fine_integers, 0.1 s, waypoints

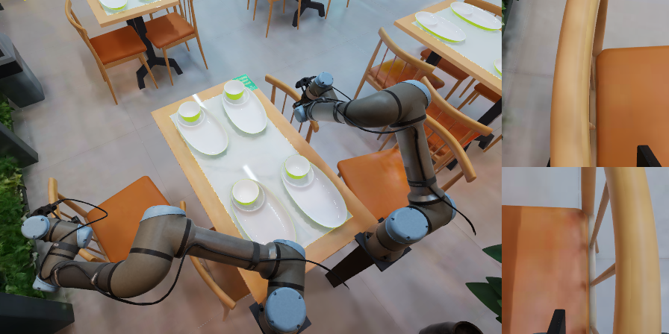R 801 -430 -31, 42 0 -91, 0 -100 0, 51. L 737 836 -30, 42 7 -91, 15 -99 0, 57. Camera -6 367 1104, 45 -27 -85, -52 -86 0
80094,-42950,-3147,-30651,-45,-6708,5148,73718,83599,-3047,-30235,-2303,-6703,5653

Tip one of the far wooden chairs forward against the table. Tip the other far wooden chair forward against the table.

80096,-42947,-3146,-30691,-2,-6672,1094,76805,81549,-3149,-30114,-2932,-6633,5521
